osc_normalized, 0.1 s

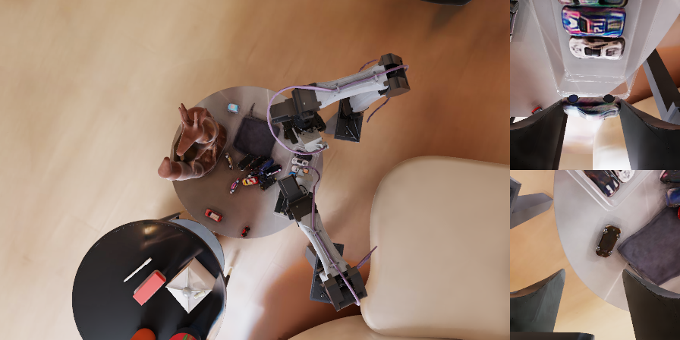R 195 -201 137, -19 29 -94, 84 55 0, 70. L 180 100 73, 4 -4 -100, -99 13 -5, 64. Camera 300 26 1290, 2 -4 -100, -99 -16 -1

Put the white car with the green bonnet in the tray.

[0.000, 0.000, 0.000, 0.000, 0.000, 0.000, -0.62, 0.009, -0.012, -0.008, -0.004, -0.006, -0.001, 0.45]
